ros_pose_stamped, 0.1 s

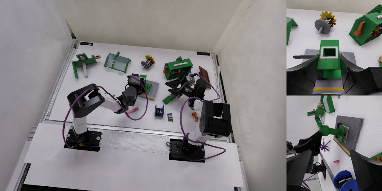R 343 -178 123, 62 75 -23, 8 -35 -93, 88. L 365 2 119, 98 -20 -5, -19 -97 18, 44. Camera -161 -50 922, 47 3 -88, 10 -99 2
right_pose: {position: {x: 0.3426, y: -0.1781, z: 0.1226}, orientation: {x: -0.768, y: 0.158, z: -0.292, w: 0.547}}
right_gripper: {position: 0.0876}
left_pose: {position: {x: 0.3654, y: 0.0025, z: 0.1190}, orientation: {x: 0.724, y: -0.011, z: 0.677, w: 0.131}}
left_gripper: {position: 0.0440}

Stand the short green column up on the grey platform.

right_pose: {position: {x: 0.3423, y: -0.1779, z: 0.1228}, orientation: {x: -0.768, y: 0.158, z: -0.291, w: 0.548}}
left_pose: {position: {x: 0.3634, y: -0.0084, z: 0.1121}, orientation: {x: 0.727, y: -0.049, z: 0.680, w: 0.080}}
left_gripper: {position: 0.0000}
